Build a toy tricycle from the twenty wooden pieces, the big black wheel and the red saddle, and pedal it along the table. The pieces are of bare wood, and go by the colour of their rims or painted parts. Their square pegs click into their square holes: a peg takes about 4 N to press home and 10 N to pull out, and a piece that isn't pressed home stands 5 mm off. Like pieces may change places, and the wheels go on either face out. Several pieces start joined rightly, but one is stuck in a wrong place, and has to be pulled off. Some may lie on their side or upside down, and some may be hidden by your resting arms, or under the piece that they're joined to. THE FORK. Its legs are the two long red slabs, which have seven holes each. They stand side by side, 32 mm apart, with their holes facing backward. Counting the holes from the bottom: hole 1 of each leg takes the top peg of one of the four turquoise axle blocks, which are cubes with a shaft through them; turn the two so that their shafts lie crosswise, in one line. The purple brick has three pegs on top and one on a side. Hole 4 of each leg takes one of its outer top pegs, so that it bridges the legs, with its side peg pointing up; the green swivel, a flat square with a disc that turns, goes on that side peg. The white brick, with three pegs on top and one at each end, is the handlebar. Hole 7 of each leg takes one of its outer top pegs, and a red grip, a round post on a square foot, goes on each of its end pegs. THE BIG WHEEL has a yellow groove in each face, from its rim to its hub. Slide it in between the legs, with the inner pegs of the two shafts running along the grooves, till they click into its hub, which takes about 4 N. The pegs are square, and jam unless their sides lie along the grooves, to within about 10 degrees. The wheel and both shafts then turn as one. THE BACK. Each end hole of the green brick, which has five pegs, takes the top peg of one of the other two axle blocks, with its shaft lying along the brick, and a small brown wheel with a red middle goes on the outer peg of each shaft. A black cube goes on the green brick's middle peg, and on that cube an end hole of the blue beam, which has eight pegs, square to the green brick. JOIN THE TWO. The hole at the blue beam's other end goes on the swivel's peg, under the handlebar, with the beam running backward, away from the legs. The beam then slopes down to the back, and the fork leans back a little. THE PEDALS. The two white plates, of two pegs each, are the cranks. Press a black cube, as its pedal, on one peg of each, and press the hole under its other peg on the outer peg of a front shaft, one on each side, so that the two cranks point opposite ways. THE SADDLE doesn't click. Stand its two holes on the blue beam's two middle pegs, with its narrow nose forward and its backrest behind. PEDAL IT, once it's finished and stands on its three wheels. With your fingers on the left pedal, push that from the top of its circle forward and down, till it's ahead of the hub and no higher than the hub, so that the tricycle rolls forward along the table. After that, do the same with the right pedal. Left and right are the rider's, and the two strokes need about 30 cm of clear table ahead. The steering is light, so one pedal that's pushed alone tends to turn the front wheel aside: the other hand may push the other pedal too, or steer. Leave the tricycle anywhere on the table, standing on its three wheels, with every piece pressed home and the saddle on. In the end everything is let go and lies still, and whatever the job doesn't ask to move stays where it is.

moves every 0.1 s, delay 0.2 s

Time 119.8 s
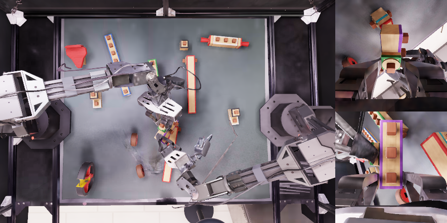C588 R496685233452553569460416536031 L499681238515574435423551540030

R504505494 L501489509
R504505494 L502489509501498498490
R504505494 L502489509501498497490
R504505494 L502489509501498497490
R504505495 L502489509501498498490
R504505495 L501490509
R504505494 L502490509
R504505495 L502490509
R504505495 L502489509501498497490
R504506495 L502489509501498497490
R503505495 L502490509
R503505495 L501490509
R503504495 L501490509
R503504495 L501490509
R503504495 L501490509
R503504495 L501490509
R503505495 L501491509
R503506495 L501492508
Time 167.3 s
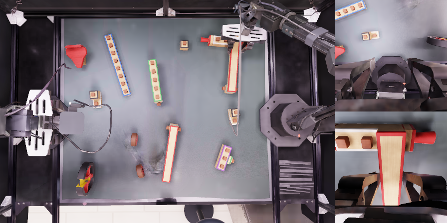C588 R565702310497597474400499508031 L429649244503600500500500600054

R501506497 L503506501501499504500
R501506497 L504506501500499503500
R501506497 L504506502501499503500
R501507497 L504505502501499503500
R501506497 L503506502501499504500
R501506497 L504506501500499503500
R501506497 L504506501500499503500
R501506498 L504506502501499503500
R501506497 L503506502501499504500
R501506497 L504506502501499503500
R501506496 L504506501500499503500
R501506497 L504506501500499503500
R501506497 L504506502501499503500
R501506497 L504506502501499503500
R500506497 L503506501501499504500
R501506497 L503506502501499504500
R501506497 L504506501500499503500
R501506497 L504506501500499503500
R501506497 L504506502501499503500
R501506497 L504506502501499503500
R501506497 L504506501501499503500
R501506497 L503506502501499504500
R502506496 L504506501500499503500
R502506495 L503506501500499504500
R502506494 L504506502501499503500
R503506494 L504506502501499504500
R503506493 L504506501501499503500
R504505493 L504506501500499503500
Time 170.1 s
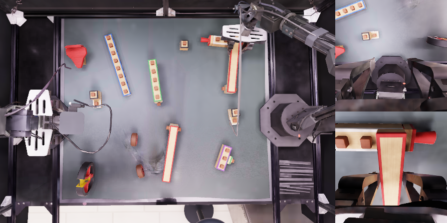C588 R565703310497597474400499508031 L429649244503600500500500600054

R504505492 L504506501500499503500
R504505494 L504506502501499503500
R503505495 L504506501501499503500
R503505496 L503506501501499504500
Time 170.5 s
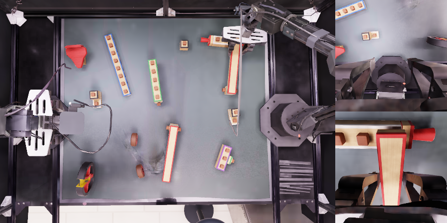C588 R566703308497597474400499508031 L429649244503600500500500600054

R502505496 L504506501500499503500
R502505497 L504506501500499503500
R502505497 L504506502501499503500
R501504497 L503506502501499504500
R502505497 L504506501501499503500
R501504497 L503506501500499504500
R502505496 L504506501500499503500
R502505497 L504506502501499504500
R502505497 L504506502501499503500
R502505496 L504505502501499503500
R502505496 L504506502501499503500
R502505496 L504506501500499503500
R502505497 L504506501500499503500
R502504497 L504506501501499503500
R502505497 L503506502501499504500
R502505496 L504506502501499503500
R502505496 L504506501500499503500
R502504497 L504506501500499503500
R501504497 L503506501500499504500
R502505496 L504506502501499503500
R502505497 L503506501501499504500
R502505497 L504506501501499503500
R502505497 L504506502501499503500
R502506498 L504506502501499503500
R501507499 L504506501500499503500
R502509498 L503506501500500504500
R502511498 L503506502501499504500
R502512498 L504506501501499503500
R501513499 L504506501501499503500
R502514499 L504506501500499503500
R501515499 L504506502501499503500
R500500500500500500490 L504506502501499503500
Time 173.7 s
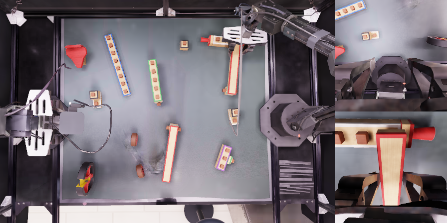C588 R566703308497597474400499508031 L429649244503600500500500600054

L504506501500499503500
L504506501500499503500
R500502499 L503506502501499504500
R502505499 L503506502501499504500
R502507498 L504506502501499503500
R504510497 L503506501500499504500
R504512496 L504506501500499503500
R504511496498500499490 L504506501501499503500
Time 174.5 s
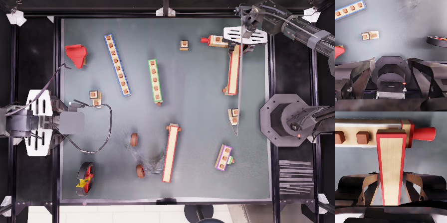C588 R566703308496597475400498508031 L429649244503600500500500600054

R504510496496500499490 L504506501501499503500
R504509496494500500490 L504506502501499503500
R503508495492500502490 L504506501500499503500
R504507496491501499490 L504506501500499503500
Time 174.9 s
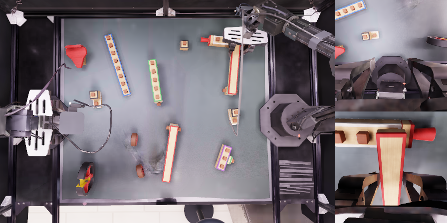C588 R566703308494597475400496508031 L429649244503600500500500600054

R504506496491501497490 L503506502501499504500
R504506496493500495490 L504506502501499503500
R503506496495500494490 L504506501501499503500
R503508497499500495490 L504506501500499503500
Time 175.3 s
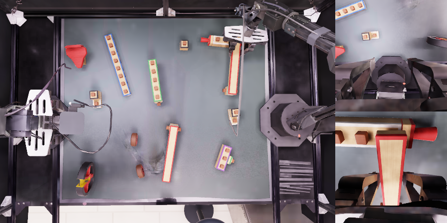C588 R566703308493595469400495508031 L429649244503600500500500600054

R504509497503500496490 L504506501500499503500
R504511498506500498490 L504506502501499503500
R503512499508500500490 L503506502501499504500
R503513499508500500490 L503506501501499504500
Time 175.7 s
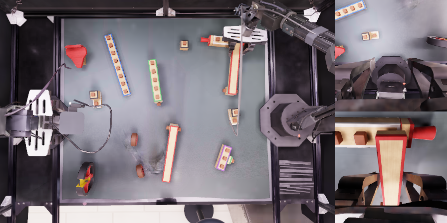C588 R566703308496595470400498508031 L429649244503600500500500600054

R503514498507500500490 L503506501500499504500
R503512498502500498490 L504506502501499503500
R503511498497500497490 L504505502501499503500
R503510497495500497490 L504506501501499503500
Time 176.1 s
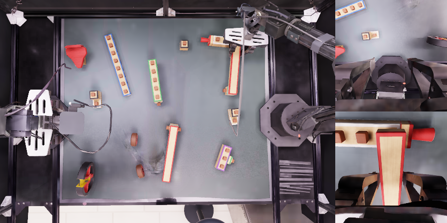C588 R566704308493598480400495508031 L429649244503600500500500600054

R503509496493500497490 L504506502501499503500
R503510496494500497490 L504506501500499503500
R503510497496500498490 L504506501500499503500
R503509497497500498490 L504506502501499503500
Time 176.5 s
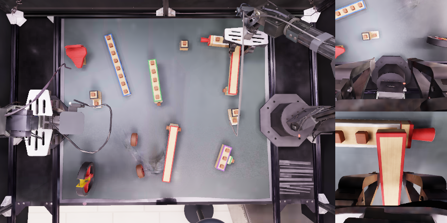C588 R566704308495597477400496508031 L429649244503600500500500600054

R503509497497500498490 L504506502501499503500
R503510497497500498490 L504506501501499503500
R503510496497500498490 L504506501500499503500
R503509496497500498490 L503506501500499504500
R503510496497500498490 L503506501501499504500
R503510496497500498490 L504506501501499504500
R503510497497500498490 L504506502501499503500
R503510496497500498490 L504506502501499503500
R503510497497500498490 L504506502501499503500
R503510497497500498490 L504506501500499503500
R503510496497500498490 L504506501500499503500
R503509497497500498490 L504506502501499503500
R503510497497500498490 L504506501501499503500
R503509497497500498490 L504506501501499503500
R503509497497500498490 L504506501500499503500
R503510497497500498490 L504506501500499503500
R503510497497500498490 L504506502501499503500
R503509497497500498490 L504506502501499503500
R503509497498500498490 L504506501501499503500
R503510496497500498490 L503506501500499504500
R503509497 L503506502501499504500
R503509497 L504506501501499503500
R502509497497500498490 L504506501501499503500
R502508499497501497490 L504506501500499503500
R500506500496501497490 L504506502500499503500
R500506501496500497490 L504506501500499503500
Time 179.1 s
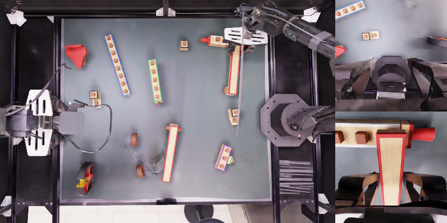C588 R566704308495597476400497508031 L429649244503600500500500600054

R499505502497500498490 L504506501501499503500
R499505502497500498490 L503506501501499504500
R498505502 L503506502501499504500
R499505502 L504506502501499503500
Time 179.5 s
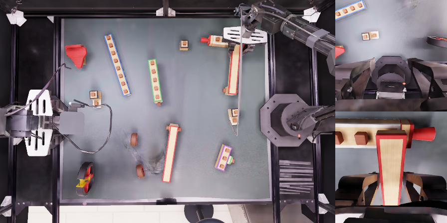C588 R566704308497596473400499508031 L429649244503600500500500600054

R499505502 L504506502501499503500
R500505501 L504506501500499503500
R499505501 L504506501500499503500
R500505501 L503506501501499504500
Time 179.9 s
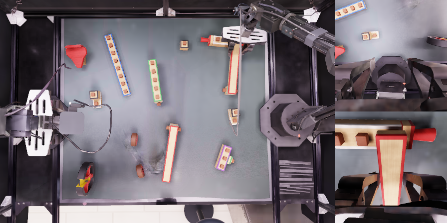C588 R566704308497596472400500508031 L429649244503600500500500600054

R500505501 L504506502501499503500
R499504502 L504506502501499503500
R499505500 L504506501500500503500
R500505501 L504506501500499503500
R500505501 L504506501501499503500
R500505501 L504506501501499503500
R500505501 L503506502501499504500
R500505501 L504506502501499503500
R499505501 L504506501500499503500
R500505501 L504506501500499503500
R500505501 L504505501501499503500
R500505501 L503506502501499504500
R500505501 L503506502501499504500
R500505501 L504506502501499503500
R500505501 L504506501500499503500
R500505501 L504506501500499503500
R499505501 L504506502501499503500
R500505501 L504506502501499503500
R499505501 L503506501500499504500
R499505502 L503506502501499504500
R499504503 L504506502501499503500
R498504503 L504506502501499503500
R497504504 L504506501500499503500
R497503504 L504506501500499503500
R498504504 L504506501501499503500
R497503504 L504506501501499503500
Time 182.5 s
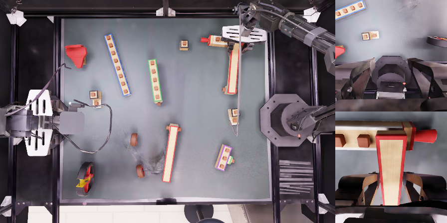C588 R566704309498596472400500508031 L429649244503600500500500600054

R497503504 L504506502501499503500
R497503504 L503506501500499504500
R498504503 L504506501501499503500
R498503502 L504506501501499503500
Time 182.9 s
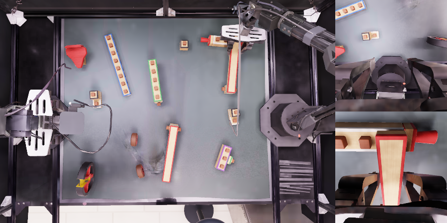C588 R565704310498596471400500508031 L429649244503600500500500600054

R499503502 L504506502501499503500
R499503502 L504506501500499503500
R498503502 L504506501500499503500
R498503503 L503506502501499504500
R498503502 L504506502501499503500
R499503502 L504506501501499503500
R498503502 L504506501500499503500
R498503502 L504506501500499503500
R499503502 L503506502501499504500
R499503502 L503506502501499504500
R499503503 L504506501501499503500
R498503502 L504506501500499503500
R498503502 L504506502501499503500
R499503502 L504506502501499503500
R498503502 L504506501500499503500
R499503502 L504506501500499503500
R499503502 L504506502501499503500
R499503502 L503506502501499504500
R499503502 L503506501501499504500
R499503502 L504506502501499503500
R498503502 L504506501500499503500
R499503502 L504506501500499503500
R500503500 L504506501501499503500
R501504498 L504506502501499503500
R502505497 L504506502501499503500
R504505495 L504506501500499503500
R505506493 L504506501500499503500
R506506492 L504506502501499503500
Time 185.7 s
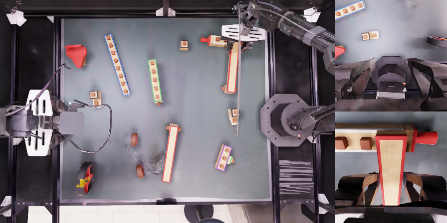C588 R565704310498596472400500508031 L429649244503600500500500600054

R505506491 L504506502501499503500
R506507491 L503506501501499504500
R505506493 L503506502501499504500
R504506494 L504506501500499503500
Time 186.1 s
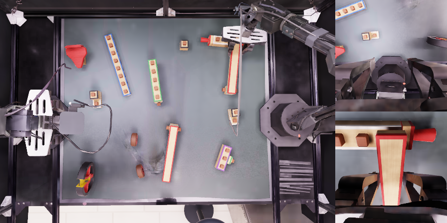C588 R566704308497596473400499509031 L429649244503600500500500600054

R504506494 L504506501500499503500
R503506495 L504506502501499503500
R503506495 L504506502501499503500
R503506496 L504506501501499503500
R503506495 L504506501500499503500
R503506495 L504506501500499503500
R503506495 L504506502501499504500
R503506495 L503506502501499504500
R503506496 L504506501501499503500
R503506495 L504506501500499503500
R503506495 L504506502501499503500
R503506496 L504506502501499503500
R503506495 L504506501500499503500
R503507495 L504506501500499503500
R503506495 L503506502501499504500
R503506495 L504506501501499503500
R504506495 L504506501501499503500
R503506495 L504506502501499503500
R503506495 L504505501500499503500
R503506495 L504506501500499503500
R503506496 L503506501501499504500
R503506495 L504506502501499503500
R504506495 L503506502501499504500
R503505498 L504506501500499503500
R502505500 L504506501500499503500
R503506502 L504506501501499503500
R502506504 L504506501501499503500
R502505507 L503506502501499504500
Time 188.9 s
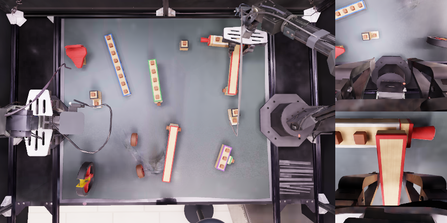C588 R567704308497596473400499508031 L429649244503600500500500600054

R501505509 L503506502501499504500
R501505510 L504506501500499503500
R501505510 L504506501500499503500
R502505509 L504506501501499503500
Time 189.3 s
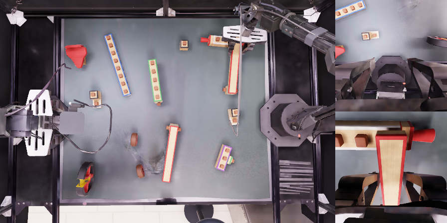C588 R566704309498596472400500508031 L429649244503600500500500600054

R502505507 L504506501501499503500
R502505505 L504506502501499503500
R503505504 L503506502501499504500
R502505504 L503506501500499504500
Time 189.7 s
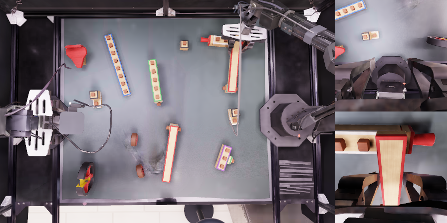C588 R566704310498596471400500508031 L429649244503600500500500600054

R502505504 L504506501500499503500
R502505504 L504506502501499503500
R502505504 L504506501501499503500
R503505504 L504506501501499503500
R502505504 L504506501500499503500
R502505504 L504506501500499503500
R502505504 L504506501501499503500
R502505504 L504506501501499503500
R503505504 L503506502501499504500
R502505504 L503506502501499504500
R502505504 L504506502501499503500
R502505504 L504506501500499503500
R503505504 L504506501500499503500
R502505504 L504506501501499503500
R502505504 L504506502501499503500
R502505504 L504505502501499503500
R502505504 L504506502501499503500
R502505504 L503506501500499504500
R502505504 L504506501500499503500
R503505504 L504506502501499503500
R502505502 L504506502501499503500
R502506499 L504506501501499503500
R501505496 L504506502501499503500
R501506494 L503506501500499504500
R501506491 L503506501500499504500
R500506489 L504506501501499503500
R499506487 L504506502501499503500
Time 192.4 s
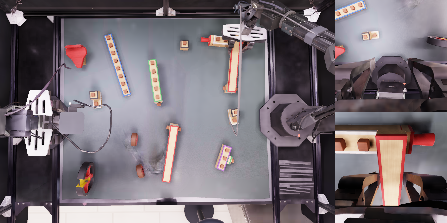C588 R566704310497596473400499508031 L429649244503600500500500600054

R498506486 L504506502501499503500
R498506488 L504506501500499503500
R498505491 L504506501500499503500
R499506492 L504506502501499503500
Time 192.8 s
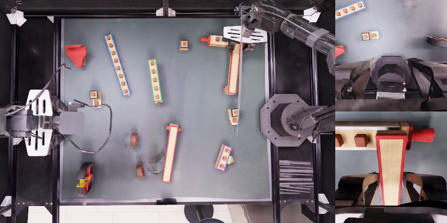C588 R566704309497596473400499509031 L429649244503600500500500600054

R499506492 L504506502501499503500
R499506492 L504506501501499503500
R498505493 L503506501500499504500
R498505493 L503506501500499504500
R498505493 L504506501501499503500
R499506493 L504506501501499503500
R499506493 L504506502501499503500
R498506492 L504506502501499503500
R498506492 L504506501500499503500
R499506493 L504506501500499503500
R498505493 L504506502501499503500
R498505493 L503506502501499504500
R499506493 L503506501501499504500
R498505493 L504506501500499503500
R498506492 L504506501500499503500
R499506493 L504506501500499503500
R499505493 L504506502501499503500
R499506493 L504506502501499503500
R498505493 L504506501501499503500
R498505493 L504506502501499503500
R499506493 L504506502501499503500
R499506493 L503506501500499504500
R497506494 L504506501500499503500
R495505496 L504506501501499503500
R494506496 L504506502501499503500
R493505498 L504506502501499503500
R491505499 L503506501500499504500
R491505501 L504506502501499503500
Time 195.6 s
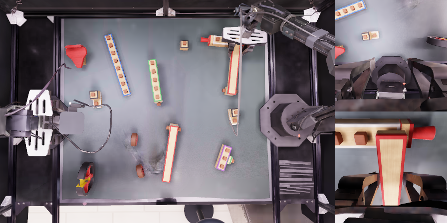C588 R566704308497596473400500509031 L429649244503600500500500600054

R491505502 L504506502501499503500
R491504503 L504506502501499503500
R492504502 L504506501500499503500
R493504501 L504506501500499503500
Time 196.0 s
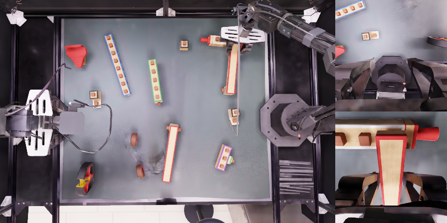C588 R565704308498596472400501508031 L429649244503600500500500600054

R495504500 L504506502501499503500
R495504500 L503506502501499504500
R495504500 L503506501501499504500
R494504500 L504506502501499503500
R495504500 L504506502501499503500
R495504500 L504506501500499503500
R495505499 L504506501500499503500
R495505499 L504506501501499503500
R495505499 L504506502501499503500
R495504500 L503506501500499504500
R495504500 L503506501500499504500
R495504500 L504506501501499503500
R495504499 L504506501501499503500
R495505500 L504506502501499503500
R495504499 L504506502501499503500
R495505500 L504506501500499503500
R495505500 L504506501500499504500
R495505499 L504506502501499503500
R495505500 L504506502501499503500
R495504500 L504506501501499503500
R495504500 L504506501500499503500
R495505500 L504506501500499503500
R495504500 L503506502501499504500
R497504499 L504505501501499503500
R500505498 L504506501501499503500
R502505498 L504506502501499503500
R505505497 L504506502501499503500
R507505497 L504506501500499503500
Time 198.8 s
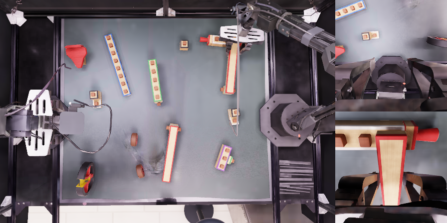C588 R564704309498596472400500508031 L429649244503600500500500600054

R508504496 L504506501500499503500
R511504495 L504506501500499503500
R512505495 L503506502501499504500
R511505497 L503506501501499504500
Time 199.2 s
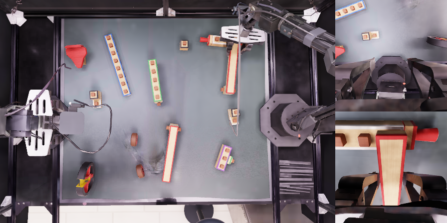C588 R565704309497596473400499508031 L429649244503600500500500600054

R509505498 L504506501501499503500
R507504499 L504506502501499503500
R507505499 L504506502501499503500
R507505499 L504506501500499503500
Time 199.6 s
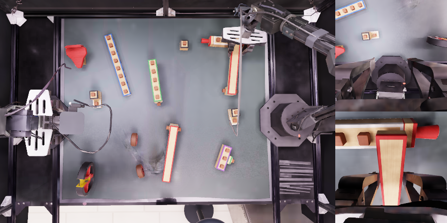C588 R566704308497596473400499508031 L429649244503600500500500600054

R507504499 L504506501500499503500
R507505498 L504506502501499503500
R507505498 L504506501501499503500
R507504499 L503506501501499504500
R507504499 L504505501500499503500
R507504499 L504506501500499503500
R507504499 L504506501501499503500
R507504499 L504506502501499503500
R507505499 L504506502501499503500
R507504499 L504506501500499503500
R507505498 L504506501500499503500
R507505499 L504505502501499503500
R507504499 L503506502501499504500
R507505499 L504506502501499503500
R507505499 L504506501500500503500
R507505499 L504506502501499503500
R507505499 L504505501501499503500
R507505498 L504506501500499503500
R507505498 L504506501500499503500
R507504499 L503506501501499504500
R506502499 L503506501501499504500
R505499499 L504505502501499503500
R505497499 L504506502501499503500
R503495500 L504506502501499503500
R501493500 L504506501500499503500
R498491502 L504505501500499503500
R496489503 L504506501501499503500
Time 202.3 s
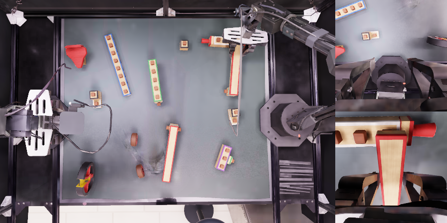C588 R567704307498596471400500507031 L429649244503600500500500600054

R495488504 L504506502501499503500
R496491503 L504506502501499503500
R497494503 L504506501500499503500
R498496502 L504506501500499503500
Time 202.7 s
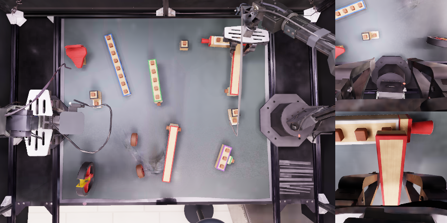C588 R567701307499596470400501508031 L429649244503600500500500600054

R497496503 L504505502501499503500
R498496503 L504505502501499503500
R498496503 L503506502501499504500
R498496503 L504506502501499503500
R497496503 L504506502501499503500
R496496503 L504506501500499503500
R498497502 L504506501500499503500
L504505501501499503500
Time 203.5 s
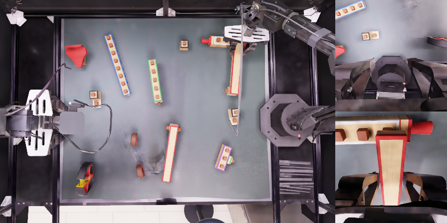C588 R567701307499596471400501508031 L429649244503600500500500600054

L504505501501499503500
L503506502501499504500
L504506501500499503500
L504506501500499503500
L504505502501499503500
L504505502501499503500
L503506502501499504500
L504506502501499503500
L504506501500499503500
L504506501500499503500
L504506502501499503500
L503506502501499504500
L503506501501499504500
L504506502501499503500
L504506501500499503500
R499495501 L504506501500499503500
R499489502 L504506502501499503500
R498485503 L504506502501499503500
R499484503 L504506501501499503500
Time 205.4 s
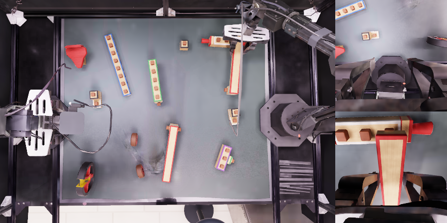C588 R566699308498596471400501508031 L429649244503600500500500600054

R499489503 L504506501500499503500
R500494502 L504505502501499503500
R500498501 L503506502501499504500
L503506501501499504500
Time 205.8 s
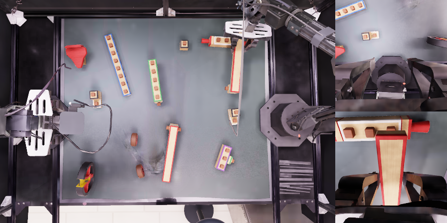C588 R566695309498596471400501508031 L429649244503600500500500600054

L504506501500499503500
L504506501500499503500
L504505501501499503500
L504506502501499503500
L504506502501499503500
L504505501500499503500
L504506501500499503500
L504506502501499503500
L504506501501499503500
L503506501501499504500
L504505501500499503500
L504505501500499503500
L504505502501499503500
L504506502501499503500
L504506501501499503500
L504506501500499503500
L504506502501499503500
L504505502501499503500
L504505502501499503500
L504506501500499503500
L504506501500499503500
R501503499498499500490 L503506502501499504500
R503506500496498500490 L503506502501499504500
R503509500495497500490 L503506501501499504500
R503512500495498500490 L504506501500499503500
R503510501496499500490 L504506501500499503500
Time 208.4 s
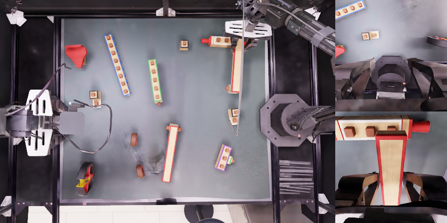C588 R566695309499595470400501506031 L429649244503600500500500600054

R502510501 L504506502501499503500
R502510502 L504506501501499503500
R501511501 L504506502501499503500
R502510501 L504505502501499503500
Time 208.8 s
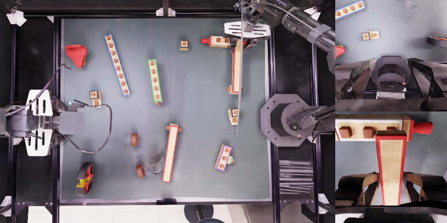C588 R566697308499594467400501504031 L429649244503600500500500600054

R502510500 L504506501500499504500
R503508499 L503506502501499504500
R503507498 L504506501501499503500
R504506498 L504506501501499503500
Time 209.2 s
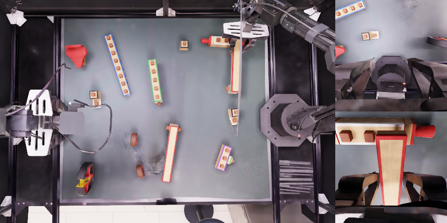C588 R566699309499594467400500504031 L429649244503600500500500600054

R503506498 L504506501500499503500
R504506498 L504505501500499503500
R504506497 L504505501500499503500
R504506498 L504506502501499503500
R504506498 L504506502501499503500
R504505498 L504506501501499503500
R504505497 L504506502501499503500
R504505498 L504505501500499503500
R503505498 L504505501500499503500
R504505498 L504506502501499503500
R503505498 L504506501501499503500
R504505497 L504506501500499503500
R504505498 L503506501500499504500
R503505498 L504505502501499503500
R504505498 L504506501501499503500
R504505498 L504506501501499503500
R504505498 L504506501500499503500
R504505498 L504506502501499503500
R504506497 L504505502501499503500
R503505498 L503506502501499504500
R502503499 L504505501500499503500
R501502499 L504506501500499503500
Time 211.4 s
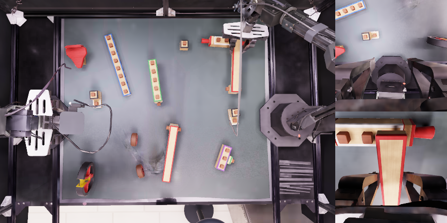C588 R567700309499594466400501505031 L429649244503600500500500600054

L504506502501499503500
R501504499 L504506502501499503500
R501506498 L503506502501499504500
R501508498 L504506502501499503500
R500508499 L504506501500499503500
R501508499 L504506501500499503500
R501508499 L504506502501499503500
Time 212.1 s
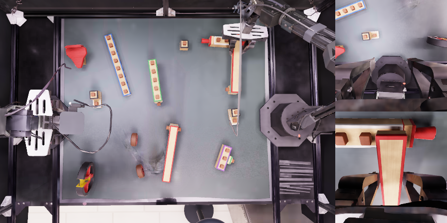C588 R567702309499594466400501505031 L429649244503600500500500600054

R501507499 L503506501501499504500
R502506498 L503506501501499504500
R502504498 L504506501500499503500
R501504498 L504506501500499503500
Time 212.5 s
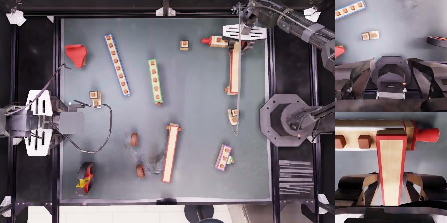C588 R567703309499594466400501505031 L429649244503600500500500600054

R502503499 L504506501501499503500
R501503498 L504505502501499503500
R501502499 L504506502501499503500
R501502498 L504506501500499503500
